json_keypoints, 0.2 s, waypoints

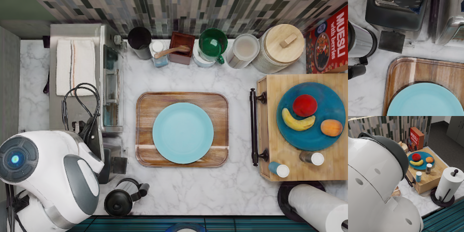R 434 282 342, -2 0 -100, 99 13 -2, 49. Camera 482 39 1088, 5 1 -100, 0 -100 -1
{"arm": {"points": [435.9, 281.5, 462.4, 399.9, 277.2, 343.0, 467.9, 286.4, 341.9]}}

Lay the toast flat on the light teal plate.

{"arm": {"points": [424.8, 309.4, 462.5, 389.6, 305.6, 342.8, 458.3, 311.8, 342.3]}}
